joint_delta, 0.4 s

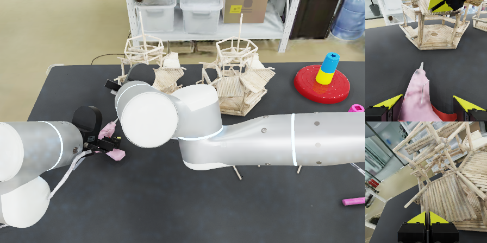R joints 1 -89 25 76 -147 39 129, 737 214 112, 81 30 -51, -4 -84 -55, 3. L joints -8 -48 40 112 37 115 7, 625 268 31, 66 -25 -71, -36 -93 -1, 66. Camera 94 41 690, 67 2 -74, 0 -100 -2

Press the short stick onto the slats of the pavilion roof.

R500500500500500500500497 L503478504494489515494459
